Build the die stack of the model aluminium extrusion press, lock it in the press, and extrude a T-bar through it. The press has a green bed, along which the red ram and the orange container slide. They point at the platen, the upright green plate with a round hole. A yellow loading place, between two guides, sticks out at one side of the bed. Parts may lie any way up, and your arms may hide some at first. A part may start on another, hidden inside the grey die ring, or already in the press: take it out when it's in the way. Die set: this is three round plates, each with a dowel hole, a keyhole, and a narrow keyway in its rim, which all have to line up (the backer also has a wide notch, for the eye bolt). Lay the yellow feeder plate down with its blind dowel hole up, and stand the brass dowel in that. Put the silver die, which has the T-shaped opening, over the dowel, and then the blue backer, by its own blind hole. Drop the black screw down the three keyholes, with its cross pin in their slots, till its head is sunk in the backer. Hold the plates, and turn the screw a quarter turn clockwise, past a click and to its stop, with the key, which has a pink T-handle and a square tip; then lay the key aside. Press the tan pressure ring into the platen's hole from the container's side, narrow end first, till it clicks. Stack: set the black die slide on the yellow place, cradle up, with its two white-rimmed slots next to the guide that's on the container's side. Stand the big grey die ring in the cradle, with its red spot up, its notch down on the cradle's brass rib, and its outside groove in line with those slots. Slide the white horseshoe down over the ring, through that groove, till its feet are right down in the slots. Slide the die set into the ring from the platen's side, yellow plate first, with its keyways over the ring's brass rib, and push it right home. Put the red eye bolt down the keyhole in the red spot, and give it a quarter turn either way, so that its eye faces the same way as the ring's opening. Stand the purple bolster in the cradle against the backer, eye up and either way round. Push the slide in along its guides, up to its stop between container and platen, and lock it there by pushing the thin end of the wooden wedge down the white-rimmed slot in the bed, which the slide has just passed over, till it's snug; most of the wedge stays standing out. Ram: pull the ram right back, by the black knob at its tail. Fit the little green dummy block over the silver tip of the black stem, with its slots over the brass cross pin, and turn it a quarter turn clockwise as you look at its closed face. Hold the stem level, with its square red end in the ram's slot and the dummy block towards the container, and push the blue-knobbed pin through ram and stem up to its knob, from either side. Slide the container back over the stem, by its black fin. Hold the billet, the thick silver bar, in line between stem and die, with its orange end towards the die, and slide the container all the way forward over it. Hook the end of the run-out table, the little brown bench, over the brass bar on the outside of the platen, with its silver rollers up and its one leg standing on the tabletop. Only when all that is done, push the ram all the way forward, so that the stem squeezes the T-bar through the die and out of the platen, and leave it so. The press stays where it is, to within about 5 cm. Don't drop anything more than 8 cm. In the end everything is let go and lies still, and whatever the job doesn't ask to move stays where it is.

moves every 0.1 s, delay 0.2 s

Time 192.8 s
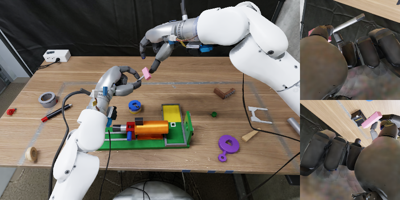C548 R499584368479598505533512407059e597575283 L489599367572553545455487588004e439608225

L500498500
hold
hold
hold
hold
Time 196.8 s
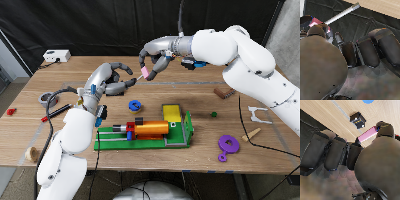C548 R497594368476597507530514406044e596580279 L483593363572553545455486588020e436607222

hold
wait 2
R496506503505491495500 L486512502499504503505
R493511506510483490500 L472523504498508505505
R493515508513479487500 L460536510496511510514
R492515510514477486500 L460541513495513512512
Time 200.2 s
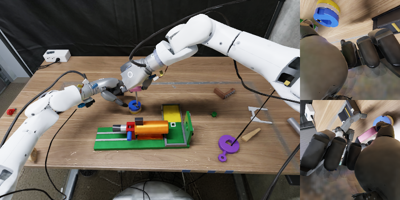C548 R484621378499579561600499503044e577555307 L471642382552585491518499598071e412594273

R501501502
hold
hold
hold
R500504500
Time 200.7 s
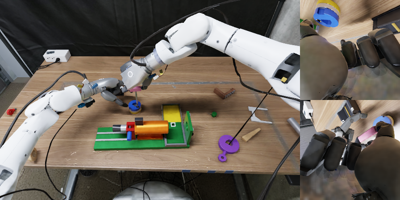C548 R484621379498580560600499506044e575554308 L471642382552585491518499598071e412594273

R500506500
R500506499
R500507499
R500508499
R500507499
R500505499
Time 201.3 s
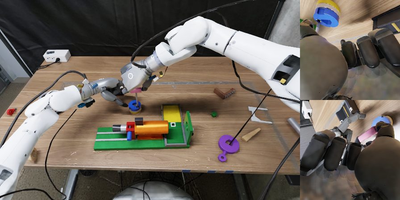C548 R484623379498580560600498506044e575554308 L471642382552585491518499598071e412594273

R500504500
R500504500
R500504500
R500504499
R500503499
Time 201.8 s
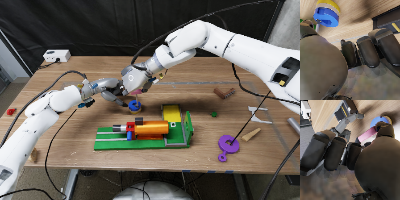C548 R484625379498580560600498506044e574555307 L471642382552585491518499598071e412594273

R500502500
hold
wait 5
L504508500
L508516499
L511519497499499500500
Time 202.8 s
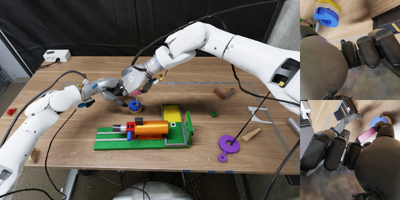C548 R484626379498580560600499506044e574555307 L471642382552585491518499598071e412594273

L510516498
L507513498
L505511498
L504508500
L504507500
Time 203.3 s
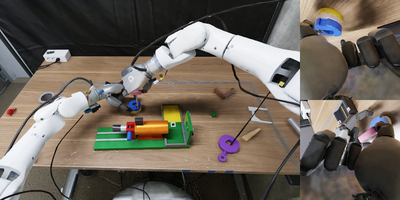C548 R484626379498580560600499506044e574555307 L475650381552585491517500599071e415595273

L503505500
L503504500
L503505500
L504506500
L503504500500500500474
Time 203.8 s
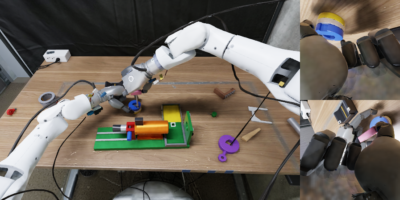C548 R484626379498580560600499506044e574555307 L477653381552585491517500599071e416595274

L501501500500500500474
L499500501500500500492
L499500501500500500495
L499500501500500500495
L499500501500499500495
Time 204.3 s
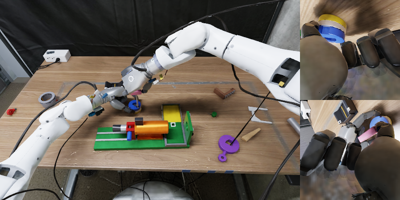C548 R484626379498580560600499506044e574555307 L478654381552585491517500599055e417595274

L499501501500499500505
L500502500
hold
hold
hold
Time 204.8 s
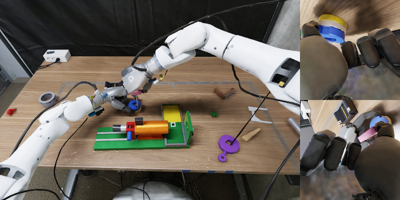C548 R484626379498580560600499506044e574556307 L478654381553585492516500599055e417595274

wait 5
R501500499496509500500 L499502499500498500500
R501501499492518500500 L499502499500497500500
R500501499491521501500 L498502498500496501500
R499501498491522502500 L498502498499495501500
R499501499492522502500 L498502498499495500500
R499502498492522503500 L498502498500495500500
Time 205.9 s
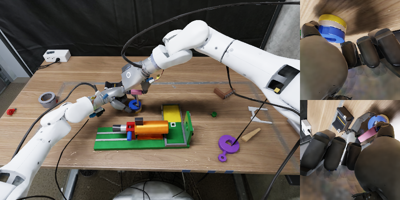C548 R485626379512586550598498481044e573560306 L478654381553585494512499599055e417597271

R499502497492522504500 L497502498500495500500
R499502497492522505500 L497502497500495500500
R499502496493521506500 L498502497499496501500
R498502496493521506500 L498502498499496501500
R498502495493522507500 L498502498500496500500
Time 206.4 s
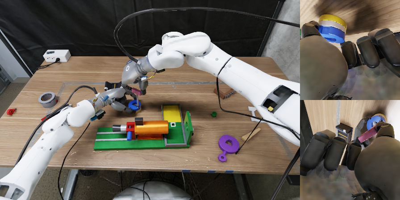C548 R485626380523592531583498444044e573570301 L478654381553585498504499600055e417600265

R497501495493522507500 L499502497500495500500
R496501494493522508500 L499502497499495500500
R496501494494521508500 L499502497499495500500
R496501494495521509500 L499502497500496500500
R495501494496522509500 L500502497500496500500
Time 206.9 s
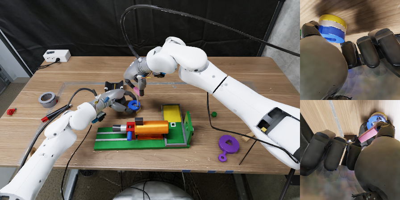C548 R486627380521597512554498416044e571580294 L478654380553585502496500600055e419602260

R495501494496522510500 L500502496499496500500
R494501493497521510500 L501502496499496500500
R495501494497522510500 L501502496500496500500
R494501494498522511500 L502502495500496500500
R495501495499512507500 L503502495
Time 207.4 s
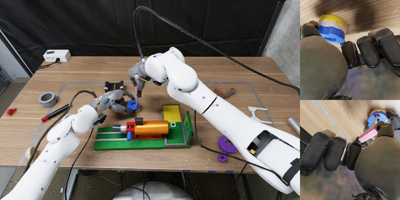C548 R487627379509600501517499401044e566589286 L477654380553585507488499599055e420604256

R496501496499503503500 L503502496
R498501497 L503502497
R498500498 L503502497
R499500498 L503502497
R499501498 L502502497
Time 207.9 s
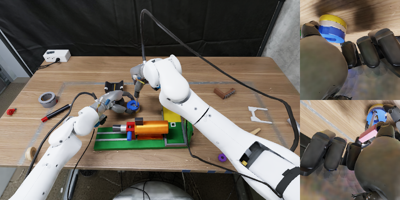C548 R486627378502600499502499400044e562592282 L477654380553585509485499599055e421605253

R499501498 L502502497
R499500498 L502502497
R499500498 L502502497
L502502498
L502502498
R499500499500495500500 L502502498
R499499500500490500500 L501502498
R502495501500493499500 L501502498
R504491502
R504486502
R504482503 L499502500
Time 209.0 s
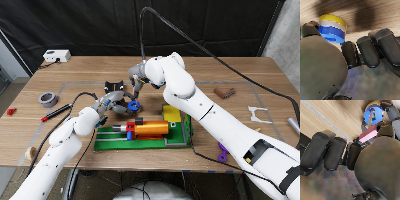C548 R484626377501600498511498401044e564591283 L478654379553584508486499599055e421605253

R515486514503499495500 L499502500499500501526
R525492523505498491500 L499502500499500501526
R540503533506496484500 L496490499500500500513
R548510538507494480500e520475521 L492478500
R555511544509494477500 L482475495500499502500
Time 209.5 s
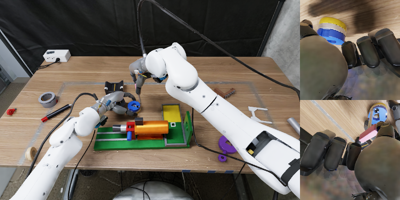C548 R488623380509600500516498401044e566588287 L478655379552585507486501599075e421605253

R558511546509494476500 L474478490500499505500
R556511544508494477500 L465487482499499509500
R554511542508494478500 L459493476498498511500
R550509539507494480500 L453496471497498513500
R547509535506494481500 L451496468497498514500
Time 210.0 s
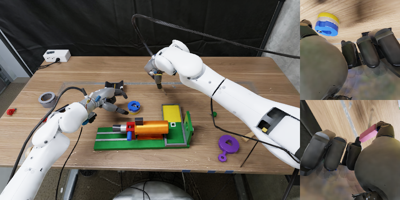C548 R511631397544589514529500404044e572578295 L466646374545589507484501599076e415603246

R531502523505497489500 L448495467497498515500
R516497511503500496500 L447495465497498515500
R507494507 L445495465497498515496e470477469
R506494506 L445496465497498515500e471475470
R506495506 L446497464496499516500
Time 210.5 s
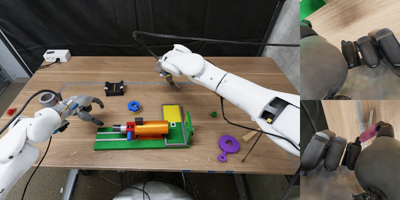C548 R524636405559578522535499406043e573573298 L441644359522598503480501598076e403597232

R506495506 L447497464496498516500
R505496504 L447496465496498515500
R504498503 L447496464496498515500
R502499502 L448496465496498515500
L452497466496499514500
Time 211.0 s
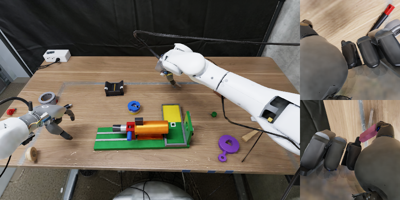C548 R525635407560577523535500406043e573573298 L414643342495600498476501597074e392586218

L457497470497499512500
L461497473497499511500
L465497475497499510500
L467497477497499510500
L481497486499499506500
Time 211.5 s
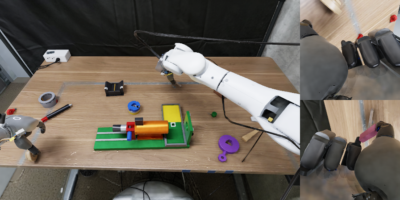C548 R525634407560577523535501406043e574573299 L391641328473596492473500596074e389576206

L495498495
L502499500
L501498501
L501498501
L502498501
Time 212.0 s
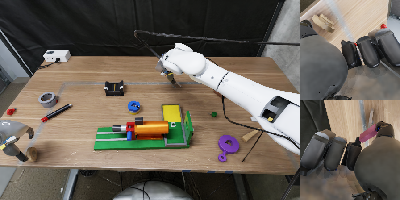C548 R525634407560577523535501406043e574573299 L384641324467594491472500596074e388573202

hold
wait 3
R498506498
R495512497
R492517494
R488518493
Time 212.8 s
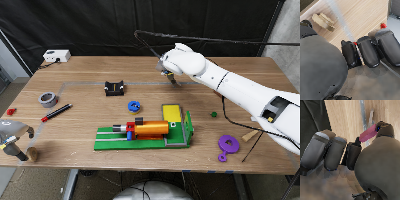C548 R526635407560577523534501406043e573573298 L384640324467594491472500596074e388573202

R487516493
R486515493
R486516493
R486520491
R487521490
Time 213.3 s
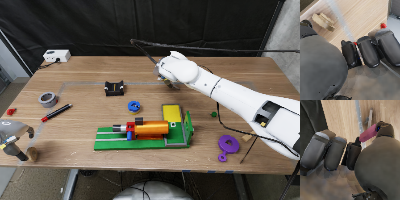C548 R522640407560576523534502406043e570575298 L384640324467594491472500596074e388573202

R489522490
R491523491
R492522491
R495517492
R496515493
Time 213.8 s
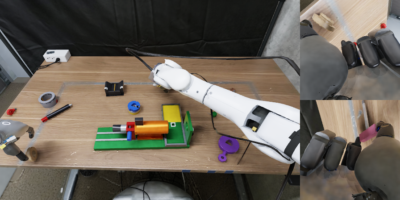C548 R517647405560577524535502406043e565577297 L384640324467594491472499596074e388573202

R496514494
R496515494
R496512494
R497511494
R496511495
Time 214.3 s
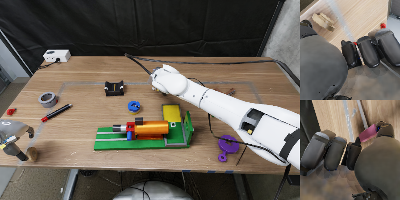C548 R516651404560577524535502406043e563578296 L384640324467594491472499596074e388573202

R496513495
R496511495
R497507495
R497505495
R498505495
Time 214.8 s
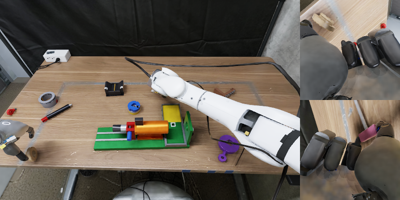C548 R516654404560577523534502406043e562579296 L384640324467594491472499596074e388573202

R498505495
R498505495
R498504496
R498502498
R498501498
hold
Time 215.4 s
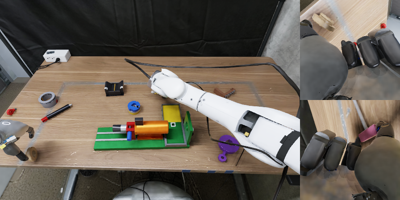C548 R515655403560577523535501406043e561579296 L384640324467594491472499596074e388573202

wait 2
R500501500
R500502500
R500503500
R500503500
R500503501
R500503501
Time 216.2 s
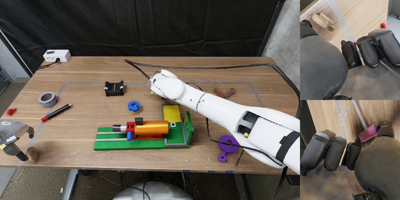C548 R515656403560577523535501406043e561580296 L384640324467594491472499596074e388573202

R500500500
R500500500
hold
R500499500
R501498500
hold
R502499501
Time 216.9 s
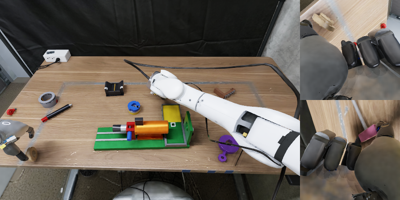C548 R514656403560577523535501406043e560580296 L384640324467594491472499596074e388573202

R503499502
R503499502
R503499502501500500521 L498512500
R503499502501500500521 L497523499499501500500
R502499501500500500511 L497527497
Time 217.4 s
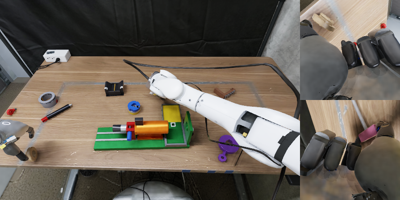C548 R514656403560577523535501406046e560580296 L384641324467594491472499596074e389573202

L497523498
R499495499 L498518499
R497489498 L498515499
R496490500 L498509499
R495489501 L498504499500500500470
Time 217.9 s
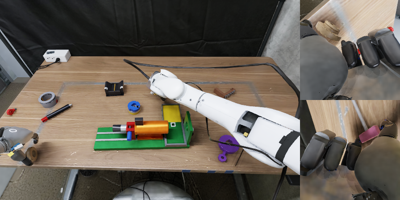C548 R514655402560577522535500406059e561579296 L383651323467594491473500596074e389575204

R495489500 L499501500500500500470
R494488501 L499501499500500500491
R495489501 L499501499500500500495
R496490501 L499501499500500501495
R496490501 L499501499500500501495
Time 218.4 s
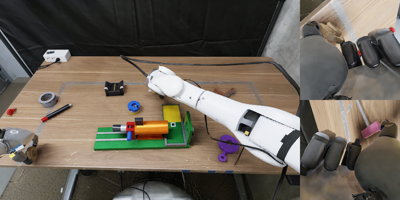C548 R512651402560577522535500406059e562579296 L383652324467594491473500596051e389576204

R496490501 L500501499500500500505
R497493501
R498496502
R499497502
R499497501
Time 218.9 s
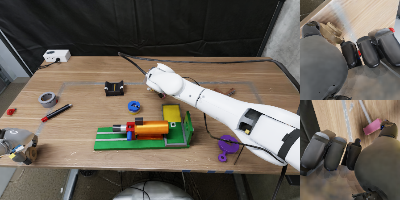C548 R511649401560577523535500406059e563578297 L383652323466594491473499596051e390575204

R499498501
R499498501
R500498501
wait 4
R496495486499488501500 L500492500
R493490472498476501500 L500484500
R496488465498471501500 L506474506500505500500
R497488463498470501500 L512469511501509500500
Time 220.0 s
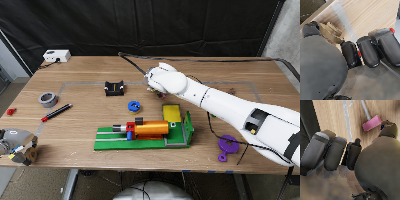C548 R509647398556578529546500411059e568578296 L383651323467594490473501596051e389575204

R497486461498468500505 L527471522502519501500
R496484461499466500505 L541477529501528501500
R496483462499466501500 L549483534501534501500
R496484461498467500500 L549486538501535501500
R498485466498469500500 L551491538501536501500
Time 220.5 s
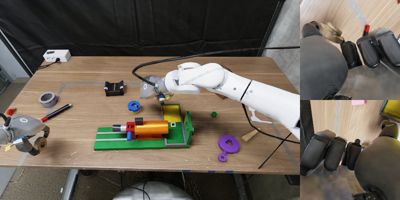C548 R503640378529581551588500452063e589571292 L397641329467594500504501600051e383568211

R496486469498471500500 L552493539502536501500
R497487472498474500500 L551496539501536502500
R496488473499475500500 L550498540501536502500
R498493486500486500500 L549499543502537502500e520529582
R500497497500496500500 L561499549502542500500e535540595
